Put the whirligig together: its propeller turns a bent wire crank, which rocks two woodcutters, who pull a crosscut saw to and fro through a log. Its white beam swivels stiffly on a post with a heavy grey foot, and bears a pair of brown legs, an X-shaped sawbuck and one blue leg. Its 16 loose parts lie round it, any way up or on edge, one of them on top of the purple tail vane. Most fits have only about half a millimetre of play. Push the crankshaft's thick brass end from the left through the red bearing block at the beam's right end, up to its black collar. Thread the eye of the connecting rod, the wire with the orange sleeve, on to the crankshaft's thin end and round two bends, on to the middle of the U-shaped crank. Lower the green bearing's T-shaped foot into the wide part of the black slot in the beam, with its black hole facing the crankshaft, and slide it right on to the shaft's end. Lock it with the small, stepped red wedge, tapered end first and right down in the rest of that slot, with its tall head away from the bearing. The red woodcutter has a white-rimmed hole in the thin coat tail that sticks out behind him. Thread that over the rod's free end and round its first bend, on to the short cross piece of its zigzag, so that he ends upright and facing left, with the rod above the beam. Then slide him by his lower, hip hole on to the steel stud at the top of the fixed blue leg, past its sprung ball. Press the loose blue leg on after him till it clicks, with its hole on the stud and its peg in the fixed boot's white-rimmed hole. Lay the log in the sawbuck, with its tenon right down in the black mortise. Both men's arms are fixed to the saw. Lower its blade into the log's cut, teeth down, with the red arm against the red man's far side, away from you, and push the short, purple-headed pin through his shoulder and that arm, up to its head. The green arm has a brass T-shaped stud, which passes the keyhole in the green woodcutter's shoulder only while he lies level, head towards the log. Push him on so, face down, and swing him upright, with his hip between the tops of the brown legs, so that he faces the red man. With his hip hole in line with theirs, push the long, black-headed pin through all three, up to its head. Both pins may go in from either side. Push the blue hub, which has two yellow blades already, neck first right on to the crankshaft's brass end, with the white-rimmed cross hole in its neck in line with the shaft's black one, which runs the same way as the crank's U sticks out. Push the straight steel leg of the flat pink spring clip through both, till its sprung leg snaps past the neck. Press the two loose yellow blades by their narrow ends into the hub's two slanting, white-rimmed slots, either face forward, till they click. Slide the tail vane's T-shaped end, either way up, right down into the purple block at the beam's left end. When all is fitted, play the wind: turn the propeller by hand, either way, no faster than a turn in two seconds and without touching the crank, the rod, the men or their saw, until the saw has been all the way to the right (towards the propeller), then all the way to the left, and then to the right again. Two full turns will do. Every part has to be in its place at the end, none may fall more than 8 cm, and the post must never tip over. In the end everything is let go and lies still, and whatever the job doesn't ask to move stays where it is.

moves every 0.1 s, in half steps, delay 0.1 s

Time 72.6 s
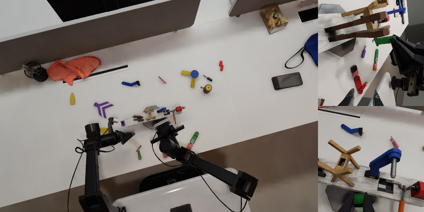C581 R500803283470554578593496538012 L465802266587538531546414476022

R530510532493526504490 L483498530588518511500
R527508531495522503490 L484496527588518511500
R516510532498514501490 L483496522587518515500
R505510533500508500490 L484494520587516517500
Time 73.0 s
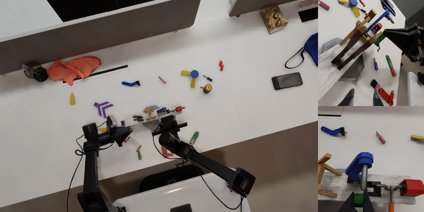C581 R504804289478557579597501526012 L462804271588528538547442434022

R499510531 L485494515587516517500
R496506530 L484492512587516517500
R497502518 L488490507571512514500
R500500506 L491490504557510512500
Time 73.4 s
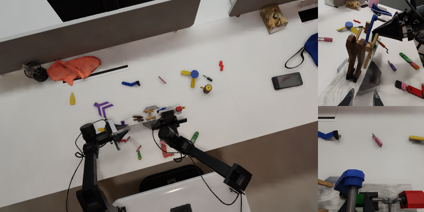C581 R503806294480557580597502524012 L459805273589518542545484412022

L495490503534506506500
L498490501518504501500
L500494500509502498500
L501494498505502497500
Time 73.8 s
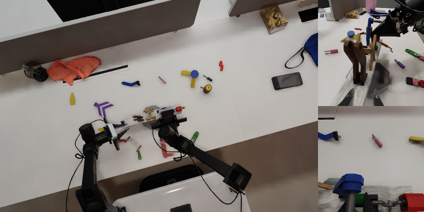C581 R503806294480557580597502524012 L459805273589516542543497410022

L501494498
L501492498
L498494499
hold
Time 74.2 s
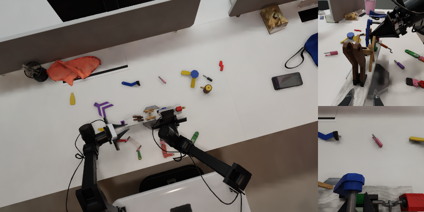C581 R503806294479557580597501524012 L459804273590514542542498409022

hold
hold
hold
hold
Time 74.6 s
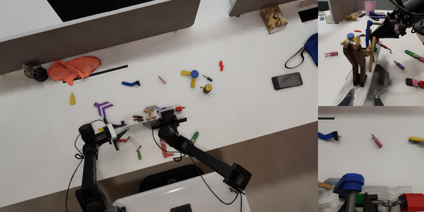C581 R503806294480557580597501524012 L459804273590514542542498409022

hold
R500502500502500499490
hold
R499500502504500501490
hold
R499502502504500501490
